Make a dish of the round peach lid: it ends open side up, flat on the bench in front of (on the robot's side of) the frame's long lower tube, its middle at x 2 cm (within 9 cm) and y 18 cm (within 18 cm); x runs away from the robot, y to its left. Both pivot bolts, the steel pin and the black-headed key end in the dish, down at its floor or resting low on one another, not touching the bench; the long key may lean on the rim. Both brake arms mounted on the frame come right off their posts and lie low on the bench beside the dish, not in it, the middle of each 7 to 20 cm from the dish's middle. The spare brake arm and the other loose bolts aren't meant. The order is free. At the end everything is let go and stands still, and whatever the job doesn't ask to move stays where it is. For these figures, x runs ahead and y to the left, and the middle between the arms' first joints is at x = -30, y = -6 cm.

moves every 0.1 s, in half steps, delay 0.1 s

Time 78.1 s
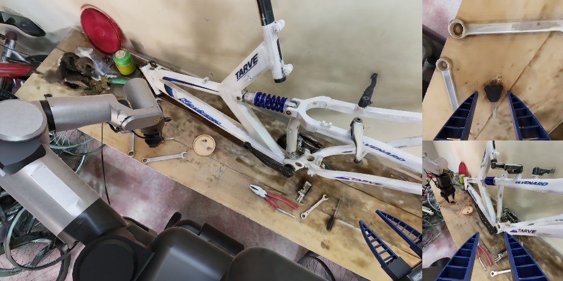C572 R582617248457542580588500547041e571544161 L446698317487599499491500600048e412592284

L497520500498500501472
L499510498498500501472
L499502498500500500484
L499502498500498500488
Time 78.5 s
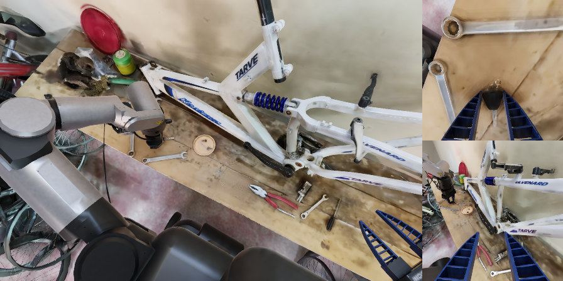C572 R582617248457542580588500547041e571544161 L445702317486599498491501600034e413594286

L499502498500498500488
L499502498500500500488
hold
R499478514494510500500 L499476498
R497454531490522498500 L499452498
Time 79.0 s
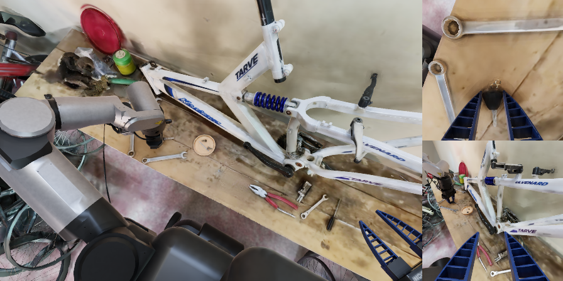C572 R582617248458542580589501546041e569544161 L445701316486599498490501600034e413593285

R493426548485530492500 L538448499502490496490
R490412556482536491500e394508456 L574456495505480493490
R487406566481538487500e435526429 L603476489505476490490
R484390577483540486500e463522450 L615494487504472489490
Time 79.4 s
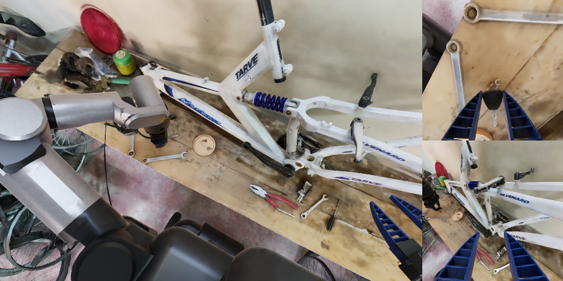C572 R582605257478554581597505523041e551542161 L454693315489599498479500598034e414591286

R486402595482544481500e474500504 L618502484504470489490
R489416614478550477500e486482551 L618500484504470489490
R490448634475552474500e499468601 L609498486504476489490
R491474654473552471500e513464646 L597498488505478490490
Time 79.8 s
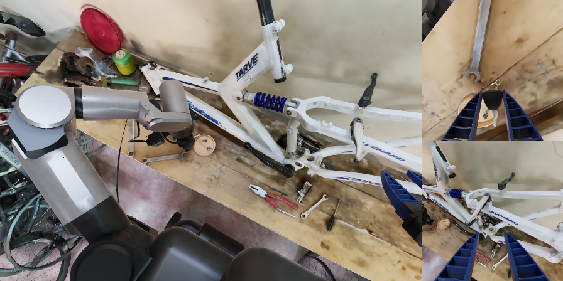C572 R582594269502566575600499498041e548542160 L477694311497600499457500590034e425591292

R490496671473554468500e534470692 L576500494505482493490
R490512687472554466500e565490738 L560498494503486495490
R495528685474550469500e583516752 L531498500502492496490
R499538684481546474500e599550762 L513496502
